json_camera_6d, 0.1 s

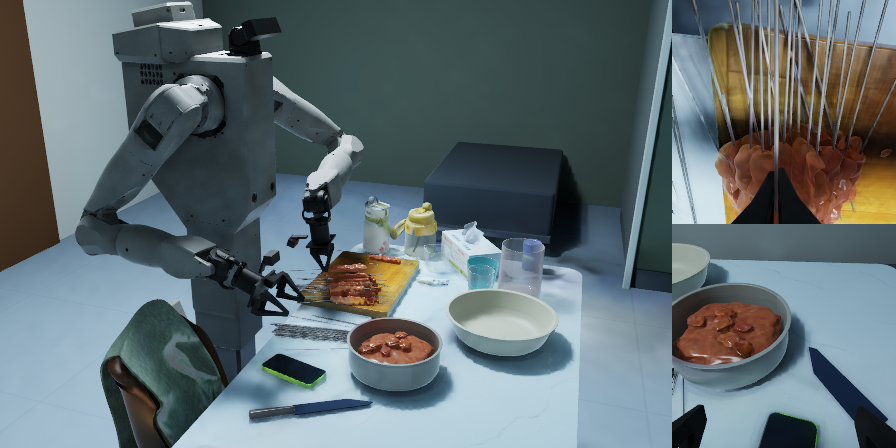R -105 194 1587, 88 43 -20, -36 30 -88, 89. L -35 133 1995, 11 94 31, 27 -33 91, 3. Camera 915, 0 -94 -34
{"right": {"position": [-0.105, 0.194, 1.587], "rotation": [0.322, -0.848, -0.422, -0.356, 0.305, -0.883], "gripper": 0.089}, "left": {"position": [-0.035, 0.133, 1.995], "rotation": [-0.957, 0.021, 0.288, 0.265, -0.331, 0.905], "gripper": 0.003}}

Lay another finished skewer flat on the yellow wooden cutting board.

{"right": {"position": [-0.106, 0.196, 1.588], "rotation": [0.321, -0.847, -0.424, -0.356, 0.307, -0.883], "gripper": 0.089}, "left": {"position": [-0.032, 0.122, 1.992], "rotation": [-0.959, 0.031, 0.283, 0.257, -0.334, 0.907], "gripper": 0.001}}
